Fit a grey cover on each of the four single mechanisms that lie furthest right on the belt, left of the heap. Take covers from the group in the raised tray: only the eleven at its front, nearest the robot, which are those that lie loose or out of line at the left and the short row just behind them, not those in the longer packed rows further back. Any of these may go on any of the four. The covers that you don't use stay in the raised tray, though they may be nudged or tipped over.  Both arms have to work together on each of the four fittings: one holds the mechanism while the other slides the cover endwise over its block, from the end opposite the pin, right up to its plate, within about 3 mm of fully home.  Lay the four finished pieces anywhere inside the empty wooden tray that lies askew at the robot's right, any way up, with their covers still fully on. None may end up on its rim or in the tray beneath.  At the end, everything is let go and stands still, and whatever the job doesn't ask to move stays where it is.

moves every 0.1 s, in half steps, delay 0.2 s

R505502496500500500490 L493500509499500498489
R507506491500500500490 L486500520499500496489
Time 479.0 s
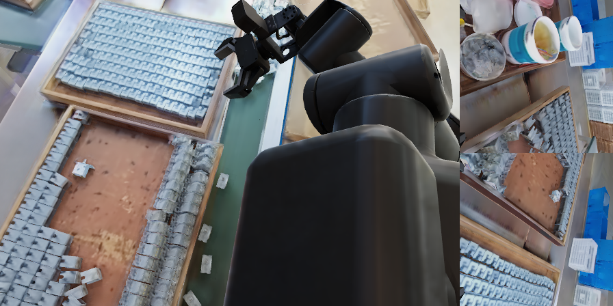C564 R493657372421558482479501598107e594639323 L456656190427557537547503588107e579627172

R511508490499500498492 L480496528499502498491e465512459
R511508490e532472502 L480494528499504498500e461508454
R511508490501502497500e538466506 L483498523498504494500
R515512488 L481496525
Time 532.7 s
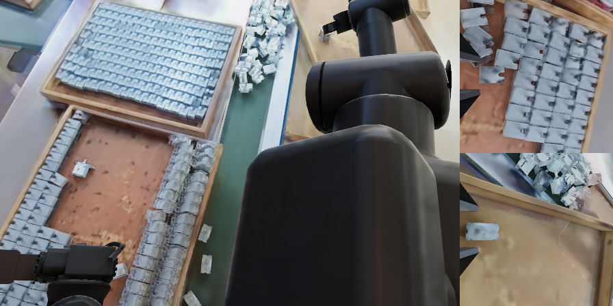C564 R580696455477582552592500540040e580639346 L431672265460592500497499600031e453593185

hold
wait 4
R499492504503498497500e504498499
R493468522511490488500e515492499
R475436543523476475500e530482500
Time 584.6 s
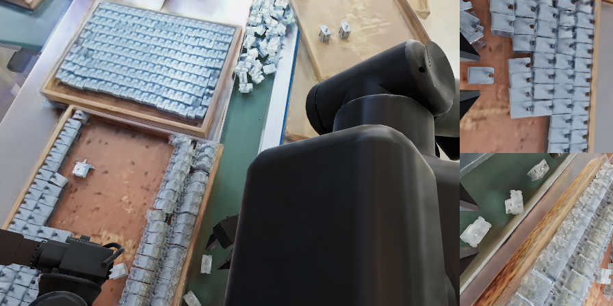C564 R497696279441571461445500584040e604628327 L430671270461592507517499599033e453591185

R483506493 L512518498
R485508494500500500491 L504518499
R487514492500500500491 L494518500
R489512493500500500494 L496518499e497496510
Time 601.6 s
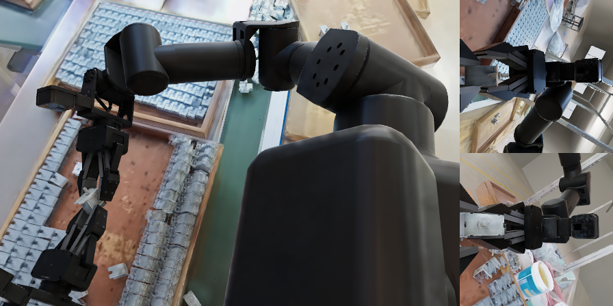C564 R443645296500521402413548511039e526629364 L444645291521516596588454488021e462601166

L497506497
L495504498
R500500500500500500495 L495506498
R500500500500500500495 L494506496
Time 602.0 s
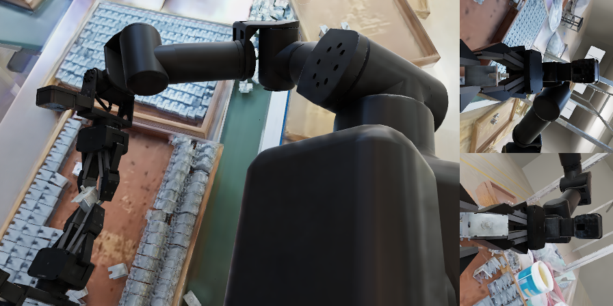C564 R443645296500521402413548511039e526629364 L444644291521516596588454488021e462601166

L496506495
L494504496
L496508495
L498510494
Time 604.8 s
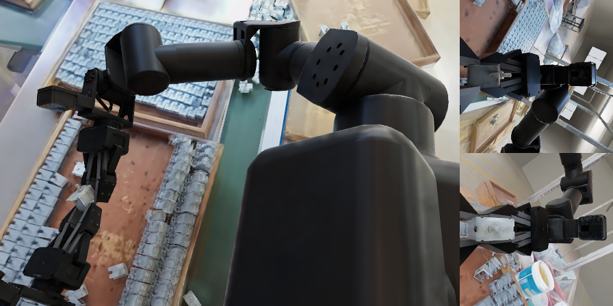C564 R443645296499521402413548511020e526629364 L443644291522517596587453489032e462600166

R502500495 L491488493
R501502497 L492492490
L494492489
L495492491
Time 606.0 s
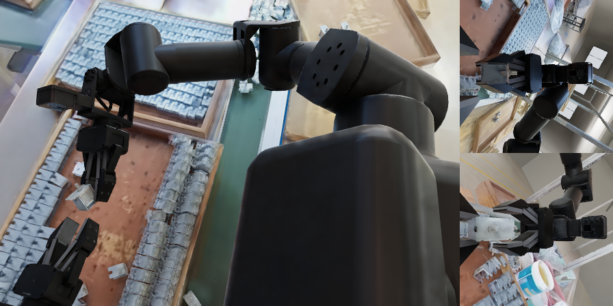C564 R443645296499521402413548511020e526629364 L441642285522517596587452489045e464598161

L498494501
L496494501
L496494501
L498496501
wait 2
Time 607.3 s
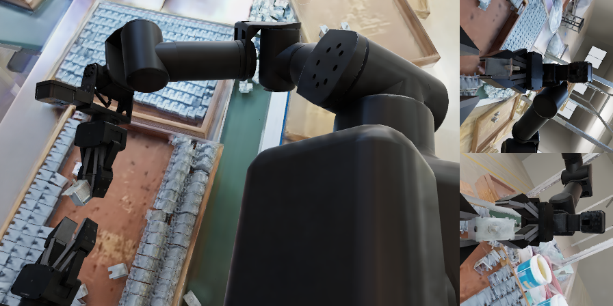C564 R441645299494523403412545516020e527630364 L441641285522517596587453488045e464598161

R453498580506534506490e519518489
R454500599506538506490e521518488
R456506619508544504490e525520487
R463514640509550501490e531522485
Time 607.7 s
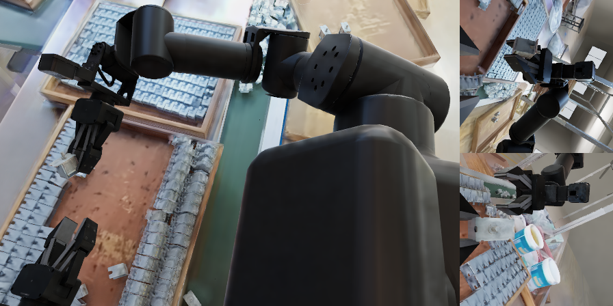C564 R432644313473527407416540536020e530633362 L441641285522517596587453488045e464598161

R476520658508554499490e534524482
R495528677508558497490e538524481
R518536695506562494490e544524481
R546548708507566489490e548522479
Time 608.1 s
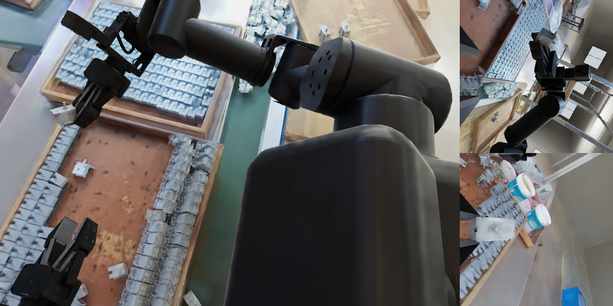C564 R425648342443532425434535566020e535637359 L441641285522517596587453488045e464598161

R576558715506570485490e551522476
R610568716505572484490e555520475
R645574712505572479490e557518474
R680580702504572475490e557516474
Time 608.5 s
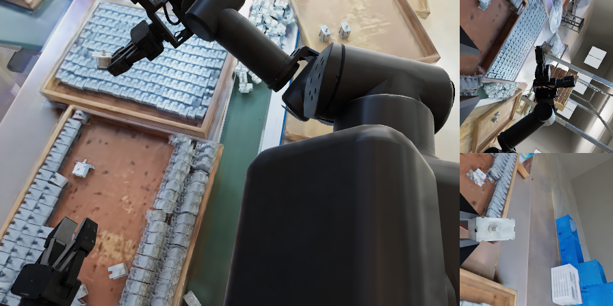C564 R436658384418542461474534590020e544642354 L441641285522517596587453488045e464598161

R710578686502572474490e559512473
R736578664501572472490e560510471
R757572638500570470490e559508469
R772564607498566471490e557504470
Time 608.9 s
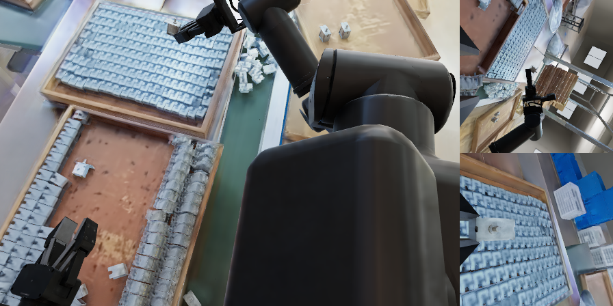C564 R473673423418557506528530591020e556645349 L441641285522517596587453488045e464598161

R777552578498564471490e557502470
R772542552498562471490e553500469
R759528527499556473490e549498470
R740518508498550475490e544496474
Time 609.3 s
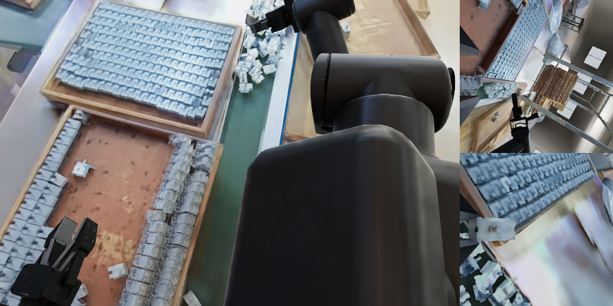C564 R526685444443572539571520568020e566646343 L441641285522517596587453488045e464598161

R716510493499544477490e538496476
R683502484498538482490e533496480
R647498479497530486490e528496482
R608496482498522488490e521496488
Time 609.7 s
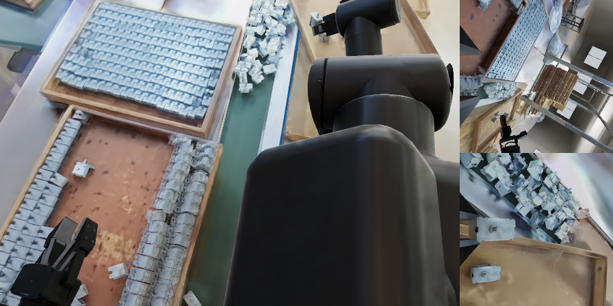C564 R572689445471580552591506540020e574646338 L441641285522517596587453488045e464598161

R564498489499514492490e512498492
R528498495501506496490e505500496
R510496499
R506496500
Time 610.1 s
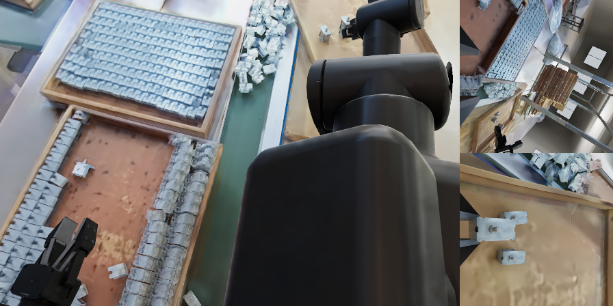C564 R590689442484582555596500528020e578645336 L441641285522517596587453488045e464598161

R504496501
R504498501
R504498501
R504498501
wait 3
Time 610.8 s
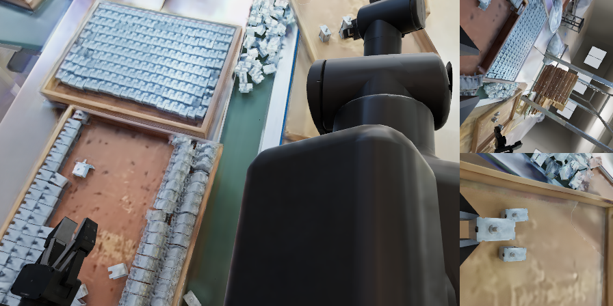C564 R591688442485582555596500527020e578645335 L441641285522517596587453488045e464598161

hold
R500512500 L501508497492490496500
R500524500 L502514495485480494500
R497522497 L509510495490486495500
R495522498 L511512496491486493500
R496526499 L508518493487480492500
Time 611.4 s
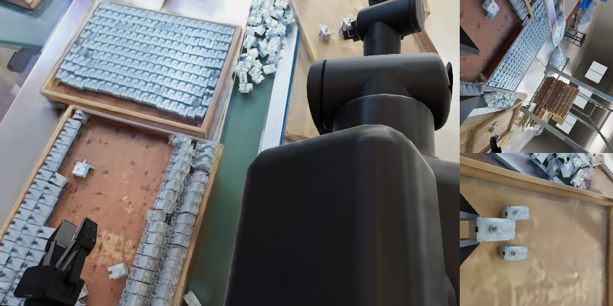C564 R591690442485582555596499527020e578645335 L441642284514521597587451498045e465597159

R497524497 L511514494489488493500
R497524497 L511512496489488493500
R496526499 L507516496485480493500
R495522498 L511512494490488495500
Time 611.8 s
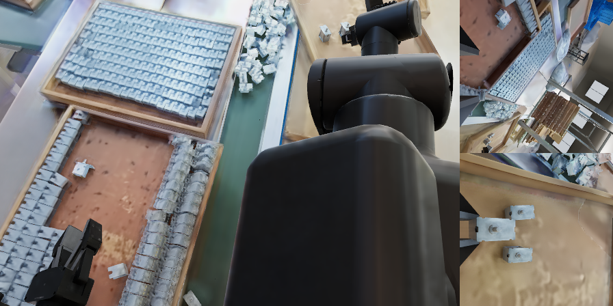C564 R591694442485582555596499527020e576646335 L442644283505528596584447511045e467596156

R497522497 L511512494492488494500
R497528499 L506518494487480492500
R495524498 L511512496489486493500
R495524498 L511512496489486493500e507512496
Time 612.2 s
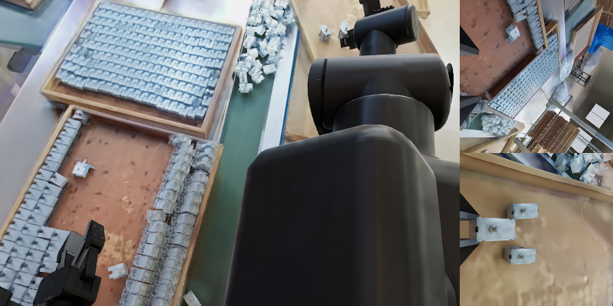C564 R591699442485582555596499527020e575646335 L442647282492537593579446528045e468596154

R496526499 L508516493487480492500e507514496
R496522499 L512510498492488494500
R495522498 L510510499492488494500
R496526499 L506516494487478492500
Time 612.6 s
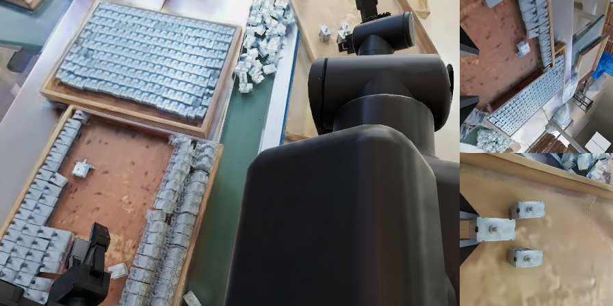C564 R591703442485582555596499527020e574647334 L444650281483545587572445542045e469597154

R496526499 L513518495484476491500
R497520497 L516516497484478491500
R496510499 L514516497484478491495
R496506501 L514516497484478491495
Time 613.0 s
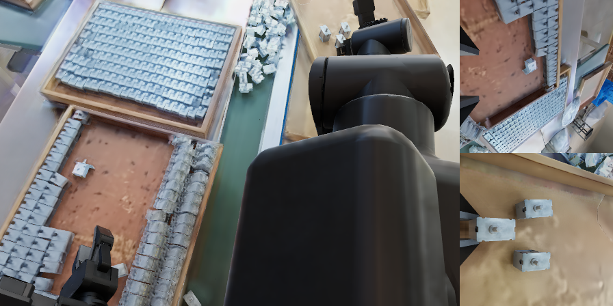C564 R591707442485582555596499527020e574647335 L444653279472555578561447559045e469599155

R496504501499500503514 L514518497486478490500
R496500501 L514518497486476490500e493530523
R496498501 L515520495484476491500e493534528
R497500499501500502492 L516518499486478490500
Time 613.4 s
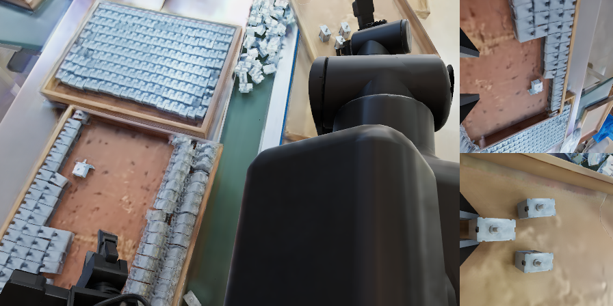C564 R591708442485582555596499527025e573647335 L445656278463566565545452575041e467601159

R497500499501500502490 L516518497486478490500
R497502499500500500493 L514518497484476491500
R497500499500500500516 L514520497484476491500
R497500499500500500517 L514520497486478490500
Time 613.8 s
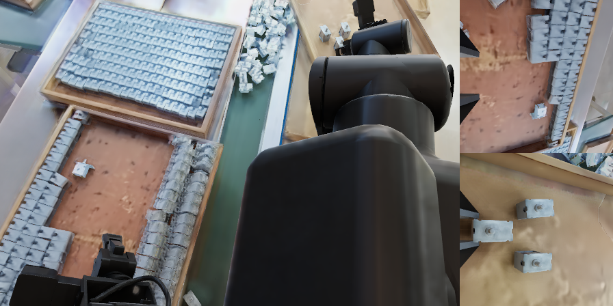C564 R591708442485582555596500527024e573647335 L447660276456576549527460587041e465607165

R499492498500500500512 L513522494484476491495
R499484498 L513522495484476491495
R500486500 L509514501492488494500
R504486499 L506512500492488494500
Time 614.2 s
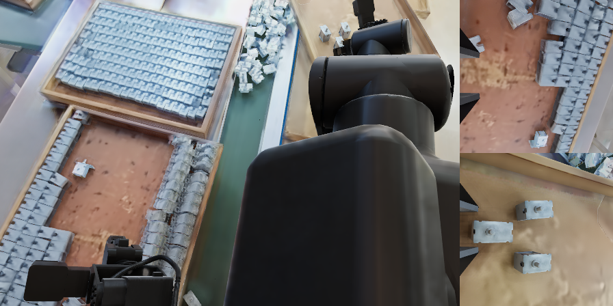C564 R591707442484582555596500527039e573647335 L449664274454583531508470595038e463612173

R503484497 L504514494489482493500
R504484499 L511514501492486494500e485494537
R504486499 L508514497492488494500e483486536
R503486497 L505512496490488495500
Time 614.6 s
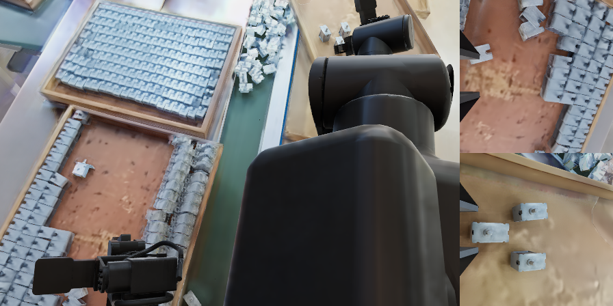C564 R591704442484582555596500527039e574647334 L451666273455587520496476597037e461614180

R503486497 L505512496490488497500
R504488499 L506510498490490497500e470452548
R504490499 L502508495491492499500e475452545
R502488499 L499506498494492500500
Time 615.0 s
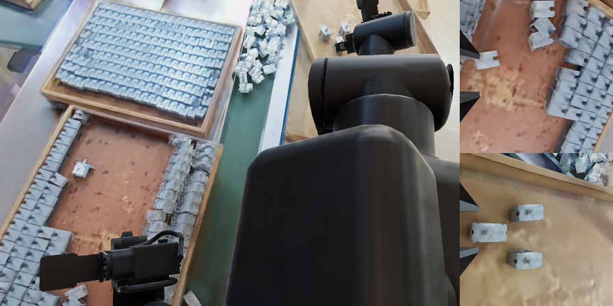C564 R591701441484582555596501527039e575647334 L452669273458590510486482597037e457610187

R502488499 L501508497493492498500
R502490499 L503508497493492498500e490476531
R504492499 L501506497493494498500
R502492499 L501506497495494498500
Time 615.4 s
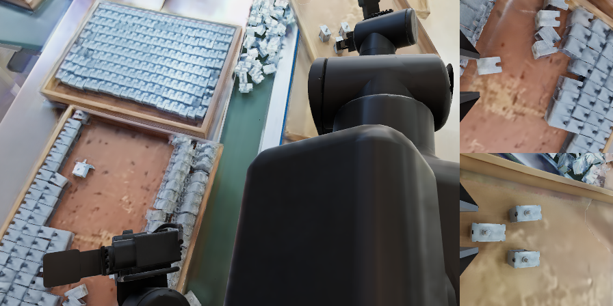C564 R591699441484582555596500527039e575647334 L453670272459591503479487597037e454604194

R502494499 L499506498
R502494499 L502506499496496499495e493472528
R504494499 L503506497496494499495e491468535
R504492499 L500502500496494501500
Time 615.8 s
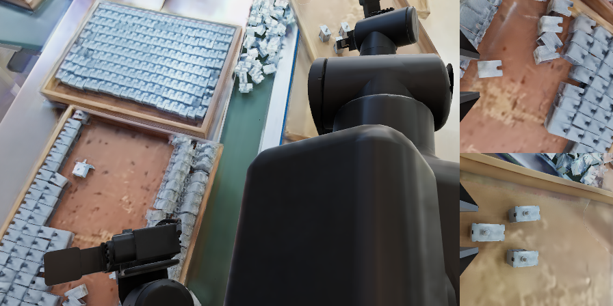C564 R591698441484582555596500527039e575647334 L453671271460592499475490596037e453601198

R504492499 L501506497495494498500
R502490499 L503508497492494496500
R502490499 L504508499495492498500e497476533
R502492499 L504506501497494499500e495468535
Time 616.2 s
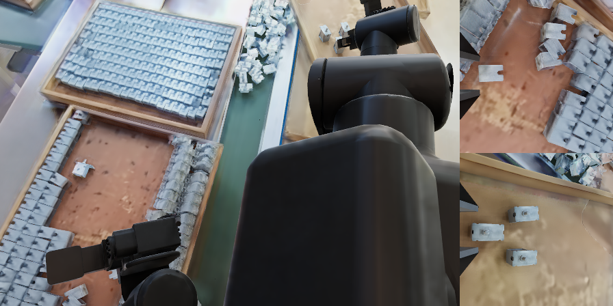C564 R591697441484582555596501527039e576646334 L453672271462592493470495595032e452597203

R502496499
hold
hold
hold
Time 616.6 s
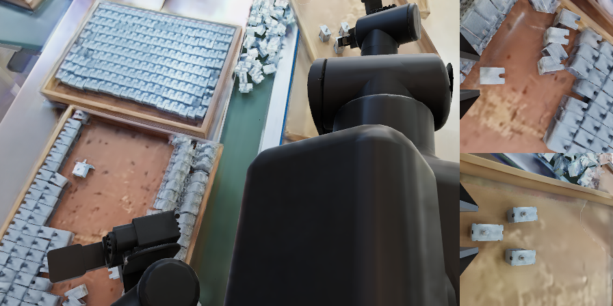C564 R591696441484582555596500527039e576646334 L454673270463592490466497594032e452594208

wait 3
R500492506501496497500e506498500
R491468522509484489500e518492502
R471434544517468475500e535484503
R440410554524452466500e550474504
R406400552528436459500e563462504
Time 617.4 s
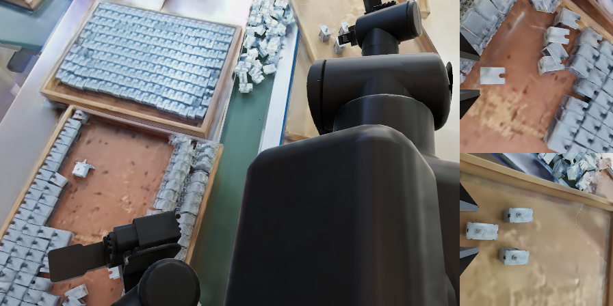C564 R590692443485581557594493534039e579645334 L454673270463592490467497594032e452594208

R365414525527422455500e573452502
R324440487523410456500e577442503
R298482428515400459500e578432500
R291526360505394465500e578422500
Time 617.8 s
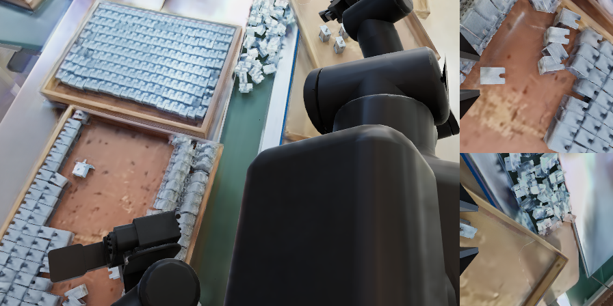C564 R567674451478574563562461568039e591637334 L454673270463592490467497594032e452594208

R308566287492392471500e574414500
R348588225478394480500e570408499
R427560318482440489500e540442499
R461554295476446491500e534440501
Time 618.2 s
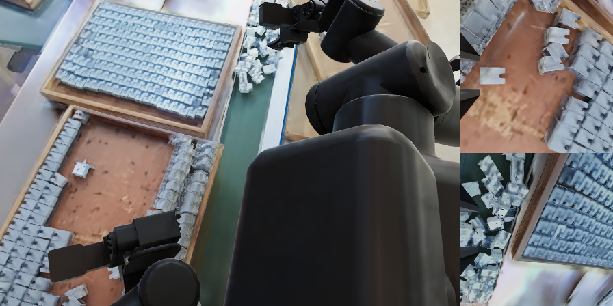C564 R526679419454580538490453588039e606623334 L454673270463592490467497594032e452594208

R465548214463430496500e539422502
R483534284470452498500e528444501
R512512295468462500500e523442500
R521488241455454505500e524428502
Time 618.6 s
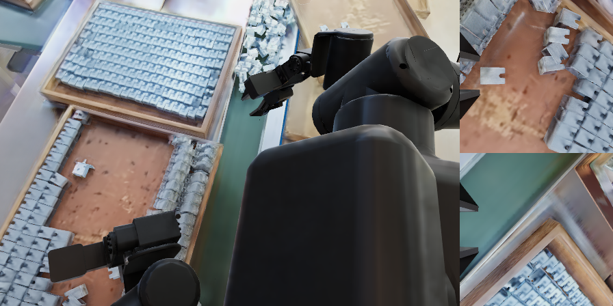C564 R516690372449586500451471582039e614609334 L454673270463592490467497594032e452594208

R535466215444456504500e522424501
R541450276453470504500e516434503
R531448339465480504500e510450503
R521466408479490501500e505470502
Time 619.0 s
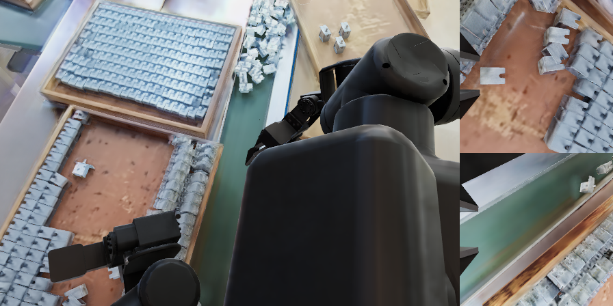C564 R520686324451578460429492570039e618597334 L454673270463592490467497594032e452594208

R508484463490496501500e503488501
R501496491
hold
hold
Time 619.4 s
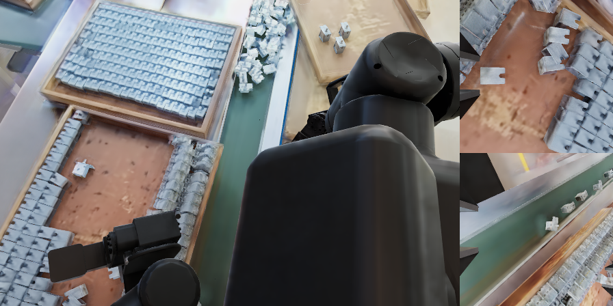C564 R523680308454571447425500566039e619591334 L454673270463592490467497594032e452594208

hold
R495502498e500506500
R482508489498504501500e497520499
R466516480494510502500e493540498
R450520466493512504500e487558498
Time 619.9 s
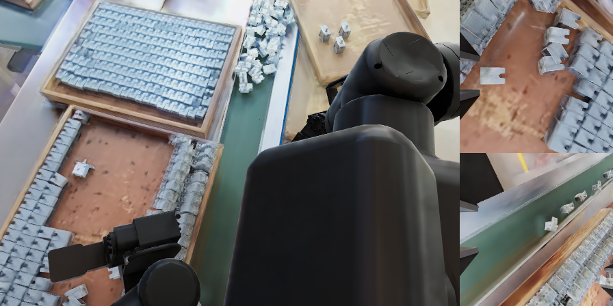C564 R523680307454571447425500566039e619591334 L454673270463592490467497594032e452594208

R439526453491512503500e478574499
R429528440489512504500e468588500
R422528427491510503500e458596502
R423524417490506501500e448598503
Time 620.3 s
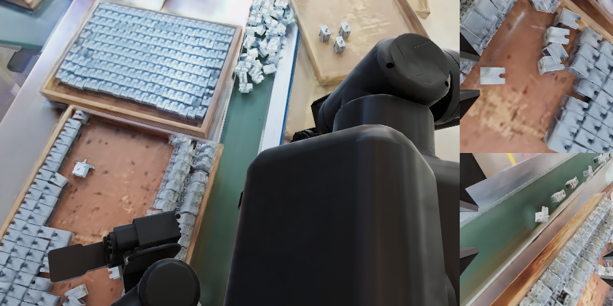C564 R513686300448568447431504573039e615604334 L454673270463592490467497594032e452594208

R426518407492502501500e438598504
R431516405496496501500e430594505
R440512406498492501500e424586507
R451510413503490501500e421576510
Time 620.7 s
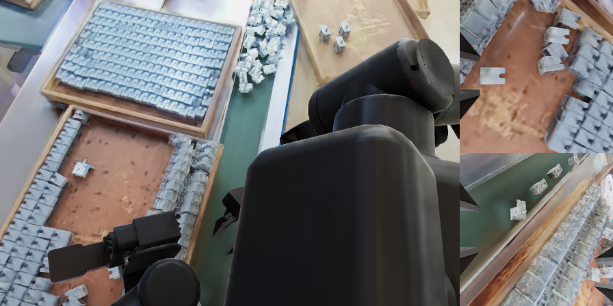C564 R499692283446565446435508575039e605623334 L454673270463592490467497594032e452594208

R463508422507488502500e421564510
R473508433511486502500e423554510
R478508448511488502500e429544510
R484506461511488502500e439532508
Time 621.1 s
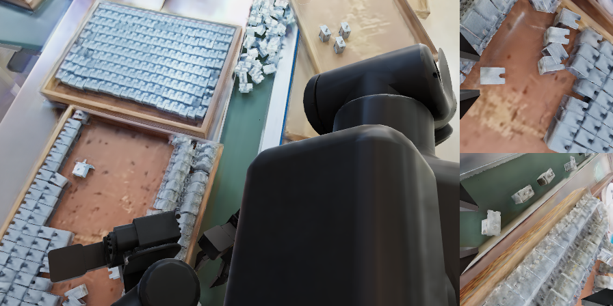C564 R491695267451567445430507571039e591637336 L454673270463592490467497594032e452594208

R491506474509490501500e454522507
R493502486507496502500e472514503
R496502495e488506502
hold
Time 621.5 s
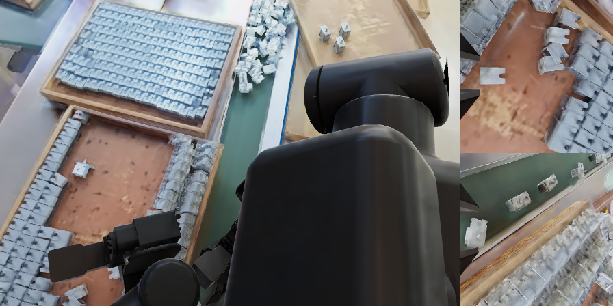C564 R489696260454571447425501566039e580643337 L454673270463592490467497594032e452594208

hold
hold
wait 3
L488504496500500500484
L478506491500500500484
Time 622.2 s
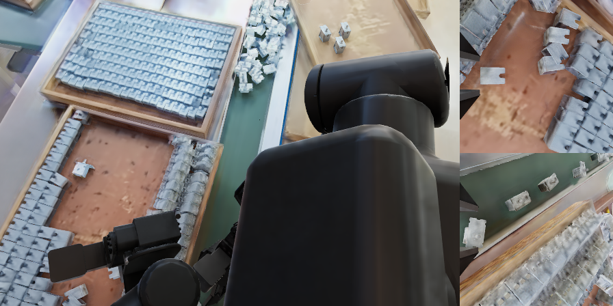C564 R489696259454571447425500566039e579644337 L454673270463592490467497594032e452594207

L470504487500498500489
L476502491e495472498
L475502489500500500483e496468501
L471500489499500503483
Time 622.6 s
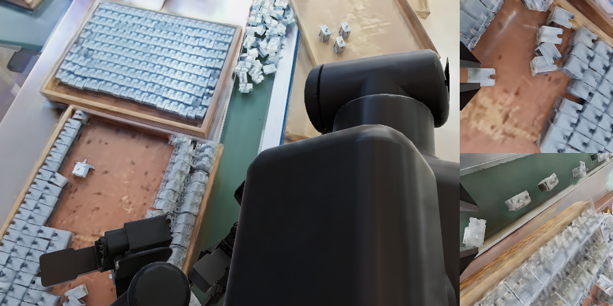C564 R489696259454571447425500566039e579644337 L450674269464593490466497594017e451593205

L469504485499500503492
L475504489
L485510493
L495514498
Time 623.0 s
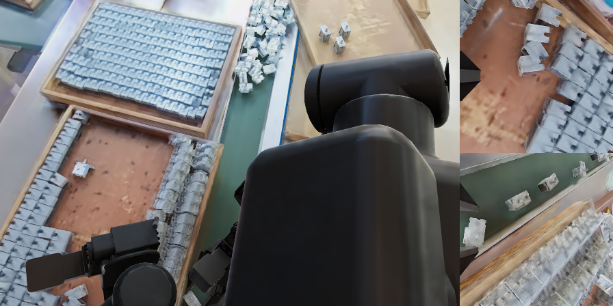C564 R489696259454571447425500566039e579644337 L445675267463592490467497594000e451589204

L501516497e501500508
L504514501e499498511
L503512501
L504514501
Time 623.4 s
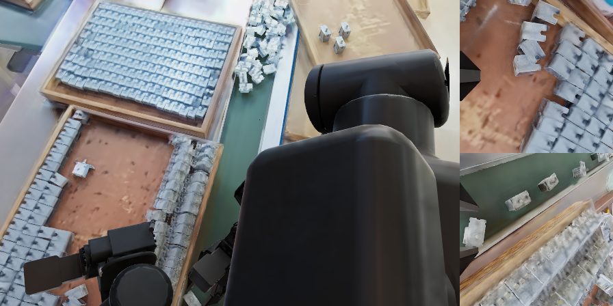C564 R489696259454571447425500566039e579644337 L444677267462592490467496594000e451589204

L503512501
L499512503
L500500500500500500500
L500500500
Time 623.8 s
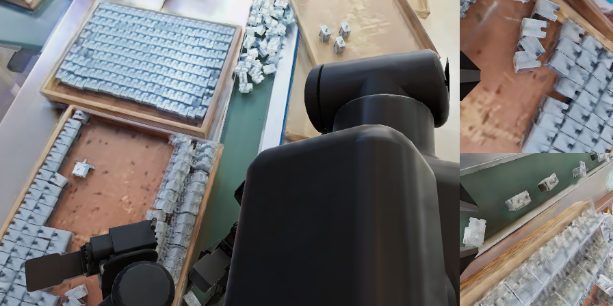C564 R489696259454571447425500566039e579644337 L444676268461592491467496594000e451589205

L509502490
L506502492
L502502495
L501492497499500498514
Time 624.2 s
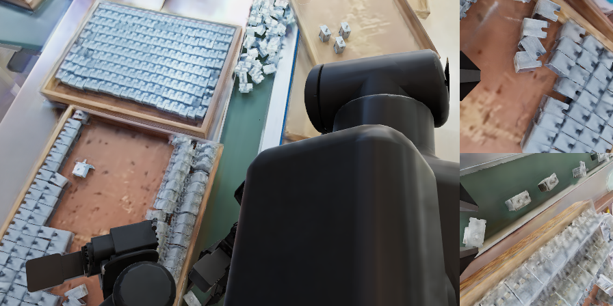C564 R489696259454571447425500566039e579644337 L444676268461592491467495594000e451589205

L501484497499500498507
L506484504500500500519
L510492509500500500514
L513496513500500500510
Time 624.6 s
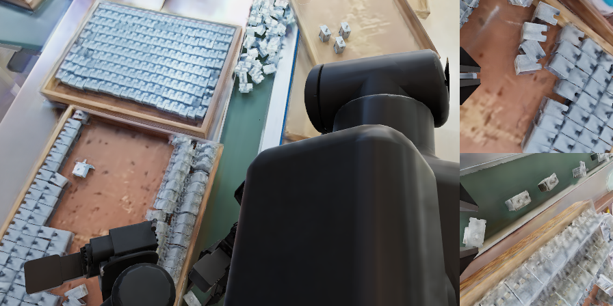C564 R489696259454571447425500566039e579644337 L445675267462592491467496594009e451588204

L512498511
L511498509
L511498507
L509498507499500498500
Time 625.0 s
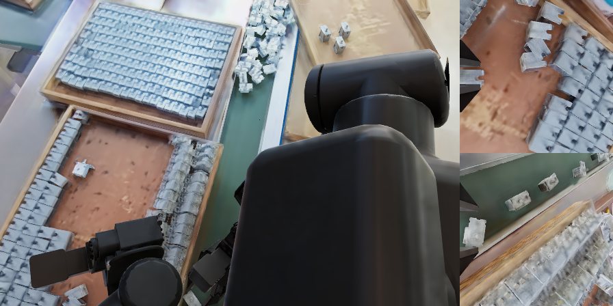C564 R489696259454571447425500566039e579644337 L447674269461592491467496594020e451588207

L509498507
L506498506
L508500506499500498513
L508500506499500498513
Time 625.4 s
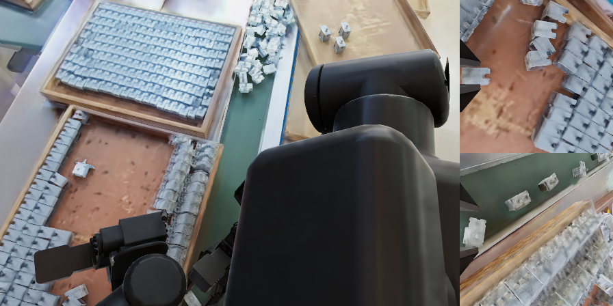C564 R489696259454571447425500566039e579644337 L448674270462592490467496594020e451588208

L509500507500500500509
L508500506
L508500506
L508500506
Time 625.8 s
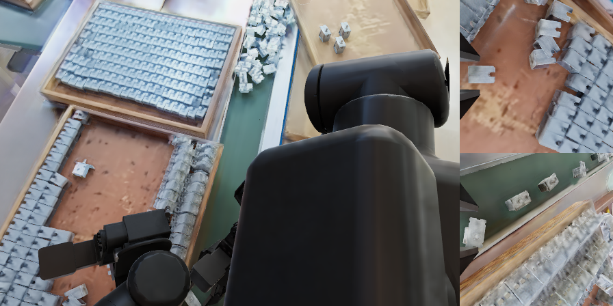C564 R489696259454571447425500566039e579644337 L450673271462592490467496594032e451588210

L508500506
L506500504
hold
hold
